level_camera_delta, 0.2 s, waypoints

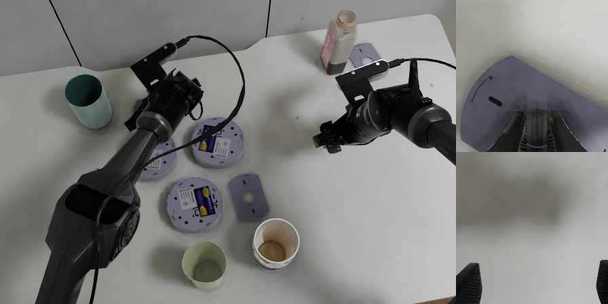R 218 865 405, -10 97 24, 94 1 34, 72. L -145 926 492, -29 89 34, 79 3 61, 12. Camera 941, 0 92 39, 100 0 0

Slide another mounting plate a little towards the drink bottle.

R474494482501501500501 L502504498499504500503
